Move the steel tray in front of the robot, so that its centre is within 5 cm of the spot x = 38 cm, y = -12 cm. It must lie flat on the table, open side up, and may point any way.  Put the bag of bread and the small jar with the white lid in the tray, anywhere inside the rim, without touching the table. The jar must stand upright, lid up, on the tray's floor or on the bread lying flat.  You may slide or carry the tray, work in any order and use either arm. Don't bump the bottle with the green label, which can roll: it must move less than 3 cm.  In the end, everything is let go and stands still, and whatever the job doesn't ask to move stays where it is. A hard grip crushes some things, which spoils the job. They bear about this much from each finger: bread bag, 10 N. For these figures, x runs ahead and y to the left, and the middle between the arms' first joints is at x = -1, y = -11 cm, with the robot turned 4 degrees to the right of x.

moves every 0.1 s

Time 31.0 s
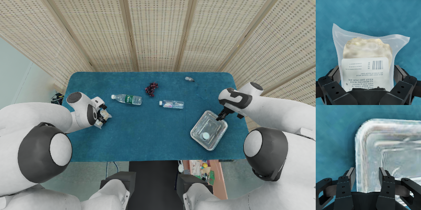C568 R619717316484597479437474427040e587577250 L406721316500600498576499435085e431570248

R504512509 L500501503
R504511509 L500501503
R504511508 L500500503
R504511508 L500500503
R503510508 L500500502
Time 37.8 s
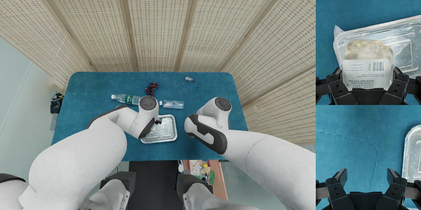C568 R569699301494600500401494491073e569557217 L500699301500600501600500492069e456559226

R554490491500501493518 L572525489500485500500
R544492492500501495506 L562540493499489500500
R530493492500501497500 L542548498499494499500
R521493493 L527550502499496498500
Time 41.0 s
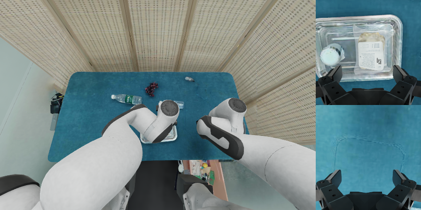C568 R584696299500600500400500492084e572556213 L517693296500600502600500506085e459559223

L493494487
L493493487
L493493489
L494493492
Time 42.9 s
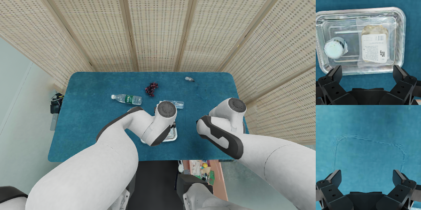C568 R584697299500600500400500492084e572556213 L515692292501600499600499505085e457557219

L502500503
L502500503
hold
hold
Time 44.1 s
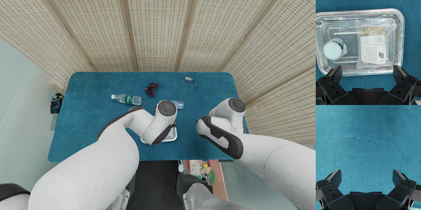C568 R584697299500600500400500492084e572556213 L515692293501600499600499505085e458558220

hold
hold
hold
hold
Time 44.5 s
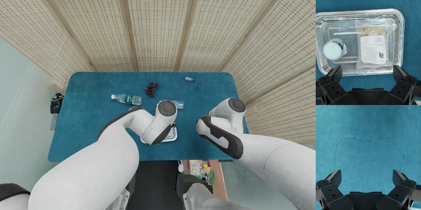C568 R584697299500600500400500492084e572556213 L515692293501600500600499505085e458558220

done
